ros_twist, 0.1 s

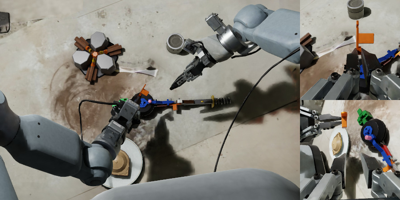R 366 -90 164, -36 74 -57, 54 -33 -77, 23. L 353 20 138, 68 -46 -57, -62 -78 -10, 6. Camera 117 19 1204, 20 -3 -98, -14 -99 0

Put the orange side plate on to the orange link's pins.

right_twist: {linear: {x: -0.010, y: 0.005, z: -0.008}, angular: {x: 0.02, y: 0.03, z: 0.00}}
right_gripper: {position: 0.023}
left_twist: {linear: {x: -0.042, y: -0.103, z: 0.009}, angular: {x: -0.10, y: -0.10, z: -0.04}}
left_gripper: {position: 0.000}
